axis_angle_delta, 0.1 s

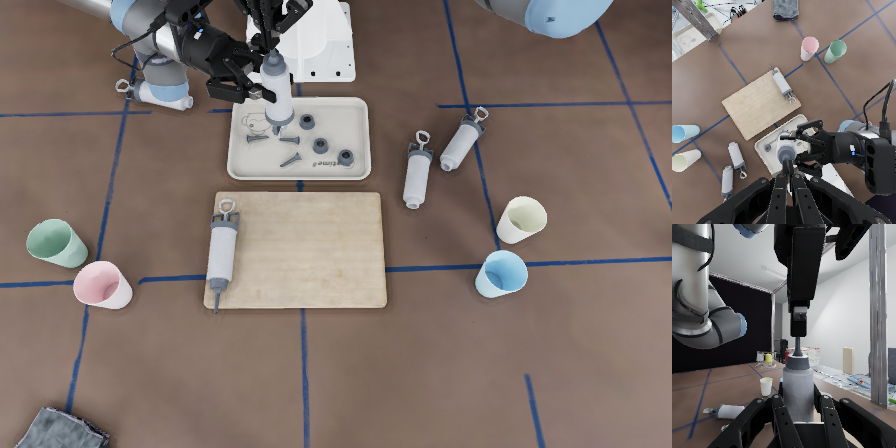R 378 -29 274, 58 81 2, 81 -58 1, 44. L 376 -33 367, 0 0 -100, -58 -81 0, 6. Camera 861 11 809, -41 6 -91, 6 100 4

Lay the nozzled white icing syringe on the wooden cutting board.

right position: 0.0 0.0 0.0; rotation: 0.06 -0.82 0.56 0.1; gripper: 0.4
left position: 0.0 0.0 0.0; rotation: 0.62 -0.65 0.44 0.1; gripper: 0.4
